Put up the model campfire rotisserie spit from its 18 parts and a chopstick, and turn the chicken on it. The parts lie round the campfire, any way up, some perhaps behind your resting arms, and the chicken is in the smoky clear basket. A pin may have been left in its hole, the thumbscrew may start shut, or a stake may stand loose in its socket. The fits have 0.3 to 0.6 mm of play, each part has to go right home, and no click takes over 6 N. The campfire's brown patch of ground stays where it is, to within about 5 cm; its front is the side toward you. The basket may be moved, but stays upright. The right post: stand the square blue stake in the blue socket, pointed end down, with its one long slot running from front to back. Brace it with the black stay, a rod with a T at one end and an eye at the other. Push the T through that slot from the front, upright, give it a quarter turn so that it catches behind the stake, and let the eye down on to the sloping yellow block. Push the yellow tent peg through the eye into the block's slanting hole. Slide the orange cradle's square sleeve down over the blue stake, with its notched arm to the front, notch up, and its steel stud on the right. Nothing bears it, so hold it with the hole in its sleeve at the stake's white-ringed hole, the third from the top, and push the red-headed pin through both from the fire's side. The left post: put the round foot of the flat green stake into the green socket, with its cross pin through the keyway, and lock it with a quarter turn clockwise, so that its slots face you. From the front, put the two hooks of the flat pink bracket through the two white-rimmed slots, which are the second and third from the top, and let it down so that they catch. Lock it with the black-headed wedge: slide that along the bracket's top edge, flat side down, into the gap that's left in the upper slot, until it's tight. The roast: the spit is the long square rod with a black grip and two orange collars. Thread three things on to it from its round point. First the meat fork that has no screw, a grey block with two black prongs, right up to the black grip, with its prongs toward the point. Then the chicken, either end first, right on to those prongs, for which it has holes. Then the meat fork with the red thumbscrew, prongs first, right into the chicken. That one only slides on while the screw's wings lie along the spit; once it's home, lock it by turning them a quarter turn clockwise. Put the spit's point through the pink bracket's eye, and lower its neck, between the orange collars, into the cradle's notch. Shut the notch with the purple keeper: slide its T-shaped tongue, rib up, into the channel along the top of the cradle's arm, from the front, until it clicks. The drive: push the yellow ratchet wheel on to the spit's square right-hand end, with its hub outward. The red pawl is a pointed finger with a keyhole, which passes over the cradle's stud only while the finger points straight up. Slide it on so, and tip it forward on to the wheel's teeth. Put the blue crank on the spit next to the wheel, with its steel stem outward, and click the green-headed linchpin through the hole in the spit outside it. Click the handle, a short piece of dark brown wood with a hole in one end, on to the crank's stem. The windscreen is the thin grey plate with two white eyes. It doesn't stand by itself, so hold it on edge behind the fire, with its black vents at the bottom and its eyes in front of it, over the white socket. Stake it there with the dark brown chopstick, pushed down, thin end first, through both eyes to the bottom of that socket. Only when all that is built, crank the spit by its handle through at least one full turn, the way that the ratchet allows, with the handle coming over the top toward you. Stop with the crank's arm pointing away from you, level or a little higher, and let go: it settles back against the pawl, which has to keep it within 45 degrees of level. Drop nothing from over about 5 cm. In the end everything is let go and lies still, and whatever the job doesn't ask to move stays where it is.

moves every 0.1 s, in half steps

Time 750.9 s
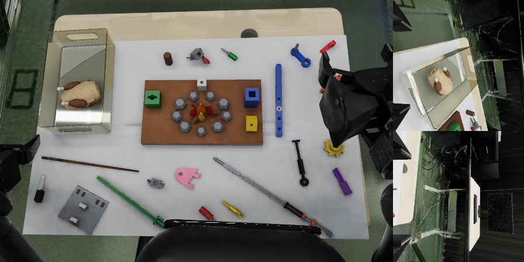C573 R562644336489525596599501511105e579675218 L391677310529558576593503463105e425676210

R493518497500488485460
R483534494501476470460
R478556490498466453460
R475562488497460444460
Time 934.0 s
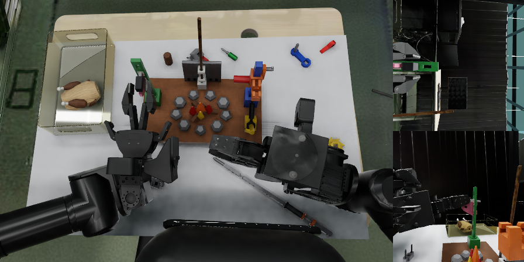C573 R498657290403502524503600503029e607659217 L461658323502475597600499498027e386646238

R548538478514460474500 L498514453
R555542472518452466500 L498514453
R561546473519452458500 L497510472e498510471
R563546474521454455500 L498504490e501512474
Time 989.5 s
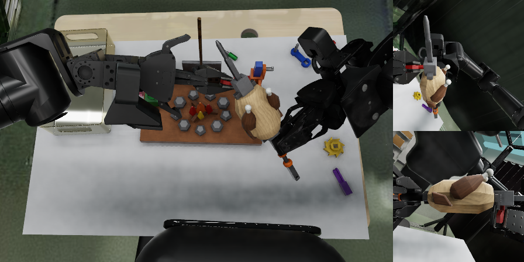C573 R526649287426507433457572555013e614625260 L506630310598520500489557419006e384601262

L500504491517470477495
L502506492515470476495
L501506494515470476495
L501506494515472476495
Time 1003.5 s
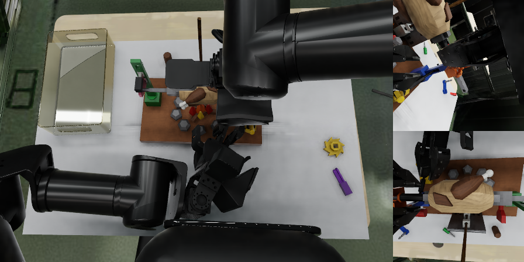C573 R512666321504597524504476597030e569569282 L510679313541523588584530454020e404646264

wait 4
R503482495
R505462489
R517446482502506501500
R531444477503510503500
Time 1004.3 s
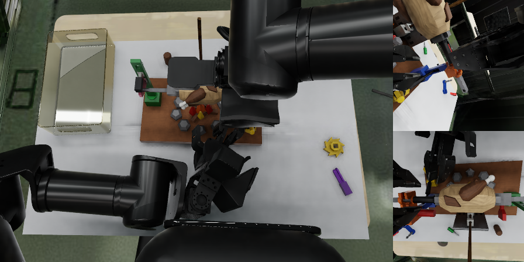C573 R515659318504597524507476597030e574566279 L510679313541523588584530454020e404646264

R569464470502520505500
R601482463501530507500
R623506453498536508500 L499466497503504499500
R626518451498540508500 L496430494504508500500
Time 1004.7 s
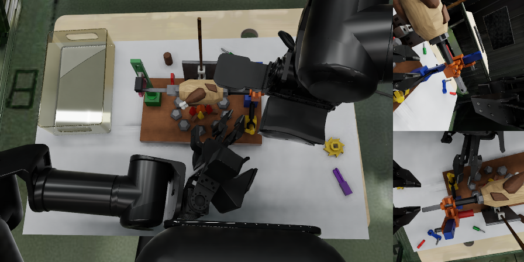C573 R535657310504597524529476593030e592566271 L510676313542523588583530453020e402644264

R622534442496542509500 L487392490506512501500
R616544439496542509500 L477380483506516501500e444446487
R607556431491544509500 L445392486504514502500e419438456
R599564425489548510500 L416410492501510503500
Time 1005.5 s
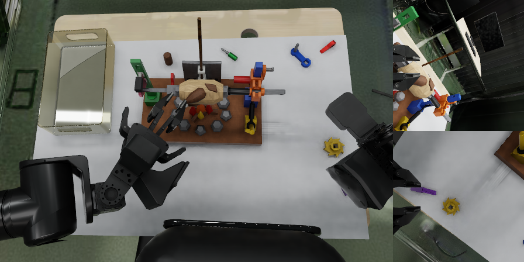C573 R572683282503600509582493556030e627591241 L478654313546521586580532449020e374619239

R526586435481540509500 L416572510495484497500
R515574454484532506500 L439566507496488498500
R507542479491516500500 L472538503496494498500
R505516489496504500500 L488518501
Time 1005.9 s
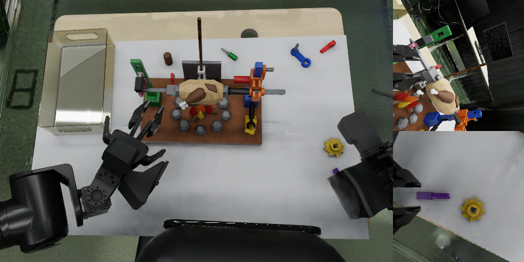C573 R574695274500600500591500541030e630598236 L468664314540523589584530454020e372618233

Re501506498
hold
hold
hold
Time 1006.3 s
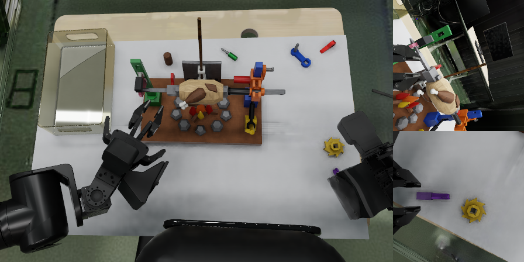C573 R575695274500600500591500541030e630599236 L468664314540523589584530454020e372618233

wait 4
R498514499500504500500
R496530498500510500500
R498538495498506499500
R499538493
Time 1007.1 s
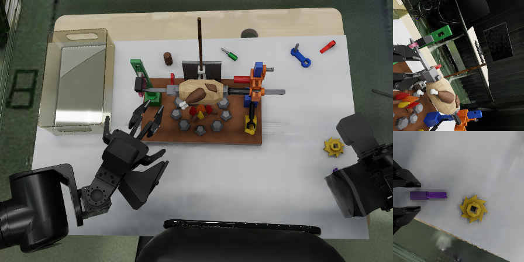C573 R574700274500600500593500537030e630599238 L468664314540523589584530454020e372618233

R500530496
R500524496
R499512497
R499504497
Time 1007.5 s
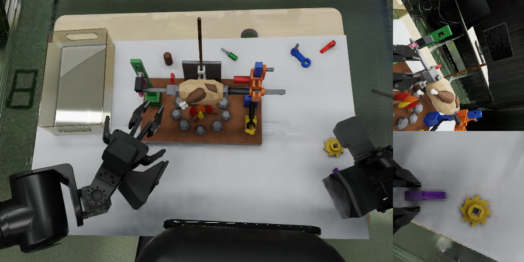C573 R574704274500600500593500537030e629600240 L468664314540523589584530454020e372618233

hold
hold
R498502499500500500470
R497502501500500500470
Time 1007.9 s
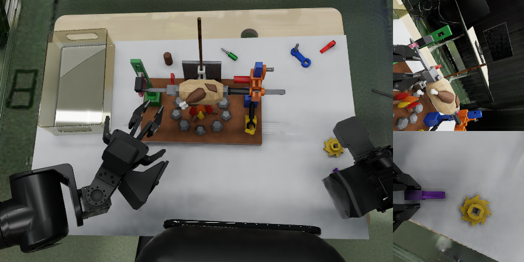C573 R575704274501600500593500537017e629600240 L468664314540523589584530454020e372618233

R498500499499500502481
R498498499501500503487
R500498500500500500487
R500498500500500500487
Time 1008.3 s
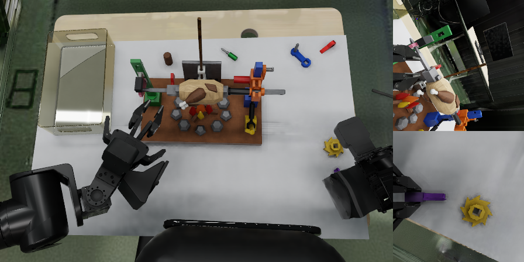C573 R574704273500600499593501537015e629600239 L468664314540523589584530454020e372618233

hold
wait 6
R498480499 L510470498490502507500
R496462500498500504490 L520440494481506513500
R472456498496502514490 L542404491471514520500
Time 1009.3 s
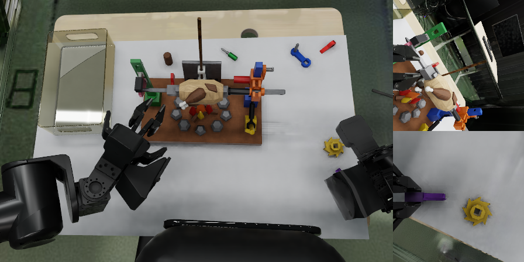C573 R573699273498600498593503537014e630599238 L470660313540537584581529449020e372615236

R455460497493506521490 L549404490459516527500
R419474489485510537490 L559408488450520536500e559458653
R394486486480514548490 L561416487443524542500e591444683
R437496493487508527490 L548428487457522531500e578448640
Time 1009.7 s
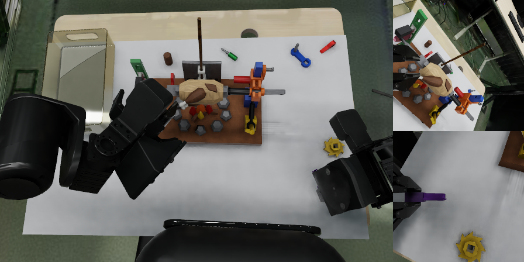C573 R557694270472595489591530529014e629599239 L478651310536568564571524434020e381609256

R432492495485510533490 L559444481452524533500e604436643
R393482499480518552490e493520521 L564472490449520534500e624428632
R385472511481522560490e493526521 L566530495454514532500
R390466518480524561490 L564566494463510527500
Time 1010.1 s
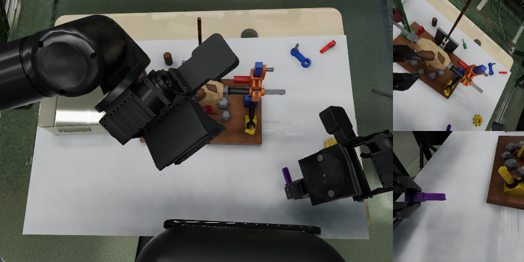C573 R536689272437576484575565512014e628602243 L492651306526591532556513418020e403599280

R406454536487524562490 L557596487474506519500
R419448546491524562490 L551606490486502511500
R440442558496524562490 L534598489491502505500
R453436564499524564490 L525580489
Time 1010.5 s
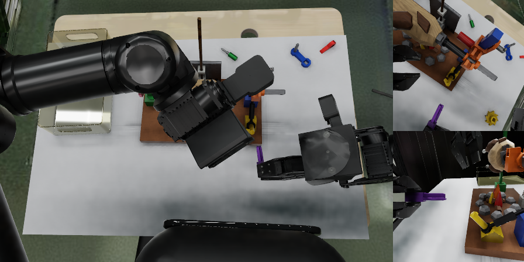C573 R521675282407536495537593498014e626606246 L501670305520595523553509416020e416606287

R475436568506522558490e496532505 L511542496
R488434563510518555490e495532506 L505514494
R499452559508514539490
R502474552507508523490
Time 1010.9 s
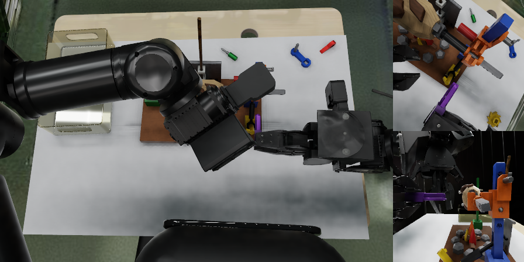C573 R519663295400503507503600501014e625610248 L502673304520596522553509416020e417609287

R502486543505504513490
R500496533
R499500517
R497498505
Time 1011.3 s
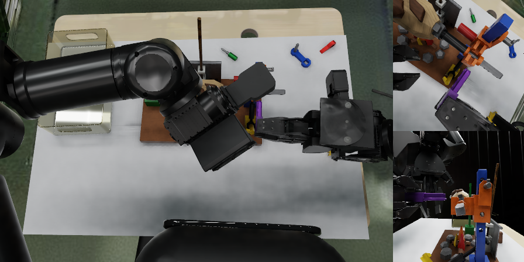C573 R519662300400499508500600503015e623611252 L502673304520596522553509416020e417609287

hold
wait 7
R499506502498494499490
R497512505498488499490
R498508510501492498490
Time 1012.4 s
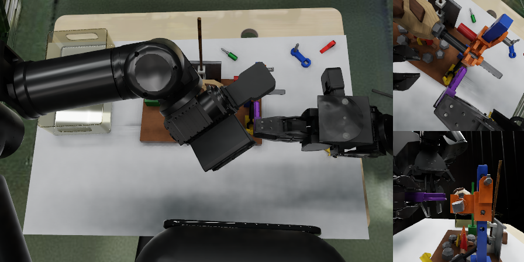C573 R518663300400499503499600502015e622611254 L502673304520596522553509416020e417609287

R500504509
R502500505
hold
hold
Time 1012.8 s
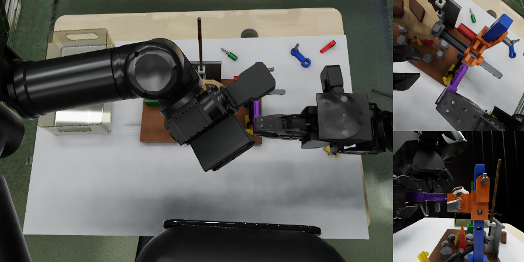C573 R519663301400500503500600502015e621611256 L502673304520596522553509416020e417609287

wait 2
R501500503499500502490
R501500507
R500502509
R500500509
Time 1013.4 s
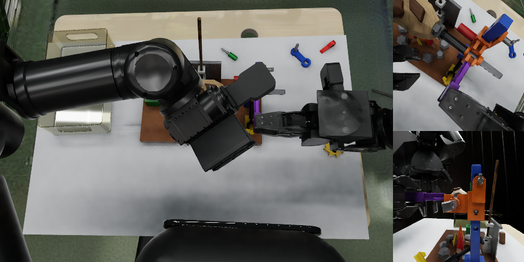C573 R519663303400499503499600502015e620611257 L502673304520596522553509416020e417609287

R499500511
R501500512
R501500512
R501500507
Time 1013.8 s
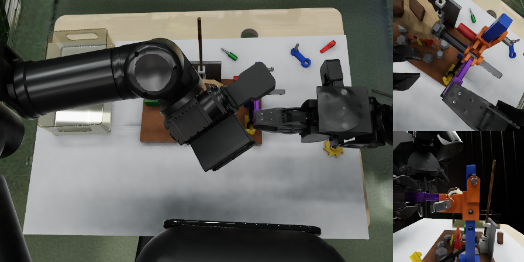C573 R519663304400499503499600502015e619611258 L502673304520596522553509416020e417609287

hold
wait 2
R501500507498500499490
R501498516496498498490
R500498520
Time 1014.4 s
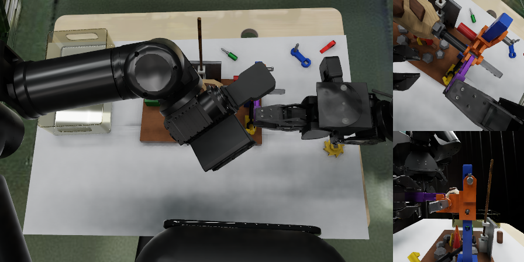C573 R519663306400499502499600500015e618611259 L502673304520596522553509416020e417609287

R500498520
R502500523
R504500529
R503500528
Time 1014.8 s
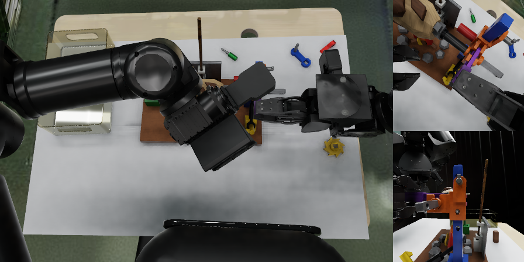C573 R519663310400499502499600500014e617611262 L502673304520596522553509416020e417609287

R501500518
R501500516
R501500512
R501498507
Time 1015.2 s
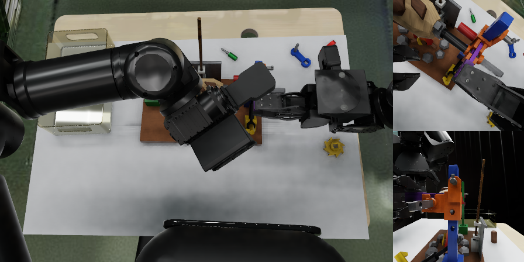C573 R519662312400499501499600500015e615611263 L502673304520596522553509416020e417609287

R501498507
R501502507
R502504505
R504504502
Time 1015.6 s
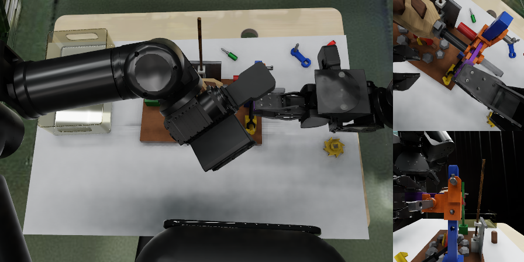C573 R519662312400499501499600500015e615611263 L502673304520596522553509416020e417609287

R503502499
hold
hold
hold
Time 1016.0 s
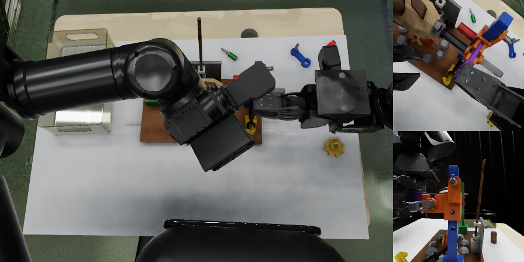C573 R519662311400499501499600500015e616611263 L502673304520596522553509416020e417609287

hold
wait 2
R500502500500502500540
R500502500500502500540
R501500498500500500540
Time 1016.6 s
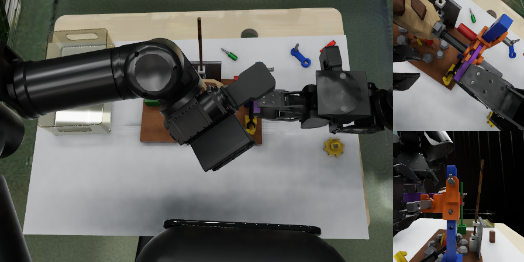C573 R519663312400499503499600500046e616611262 L502673304520596522553509416020e417609287

R499500497500498500523
R499500497500498500511
hold
hold
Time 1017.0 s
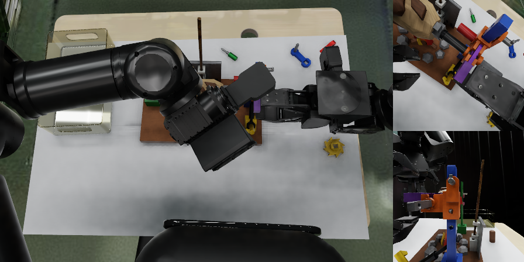C573 R519663312400499503499600500063e616611262 L502673304520596522553509416020e417609287

hold
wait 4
R520500500
R538500500501498498500
R556506502507494490500
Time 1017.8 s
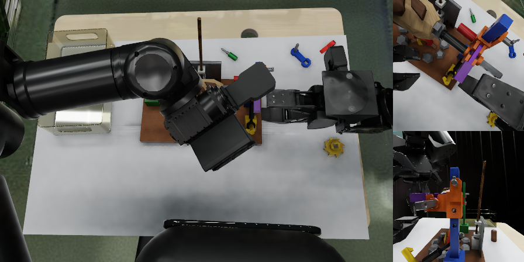C573 R523663311400501499501600501063e617610262 L502673304520596522553509416020e417609287

R562510500512490484500
R558518498522480471500
R551526495532470460500
R539522496539464454500
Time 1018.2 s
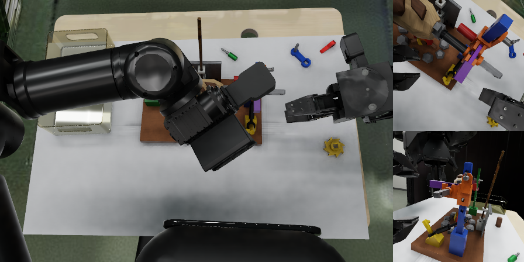C573 R535669309405526484522595521063e617605262 L502673304520596522553509416020e417609287

R531520495540462452500
R529520494541460450500e495468506
R530520492539460450500e496472505
R525516494540460452500
